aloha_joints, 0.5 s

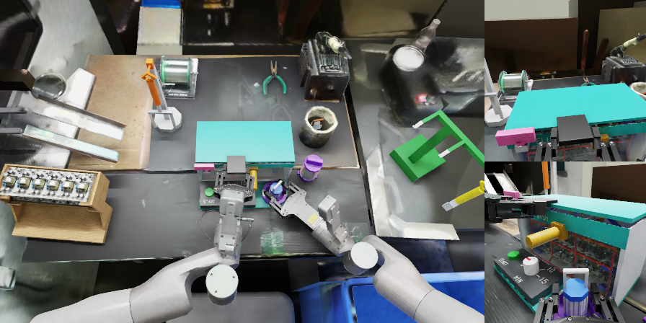R joints 15 51 -62 -86 46 -32 7, 434 -126 48, 71 70 -9, 70 -71 0, 42. L joints -25 21 74 -108 -37 7 68, 448 -19 144, 98 -13 -14, -13 -99 0, 46. Camera 150 -1 865, 41 -4 -91, -3 -100 3
[-0.429, 0.366, 1.294, -1.877, -0.645, 0.118, 1.194, 0.66, 0.255, 0.887, -1.079, -1.502, 0.796, -0.550, 0.117, 0.60]

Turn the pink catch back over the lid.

[-0.426, 0.364, 1.294, -1.875, -0.642, 0.118, 1.200, 0.83, 0.255, 0.887, -1.079, -1.502, 0.796, -0.550, 0.117, 0.61]
